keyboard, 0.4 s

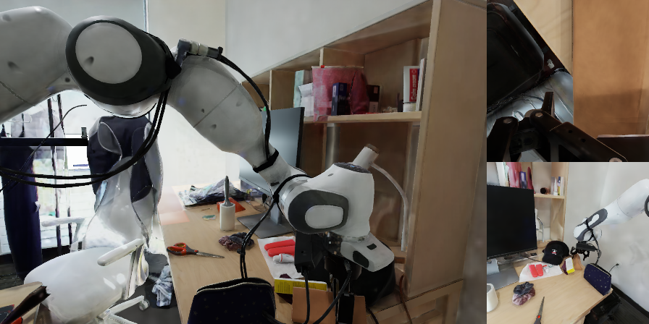R 216 416 508, 0 100 10, 23 -9 97, 88. Camera 441, 0 14 99, 100 -1 0

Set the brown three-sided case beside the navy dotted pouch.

> f3
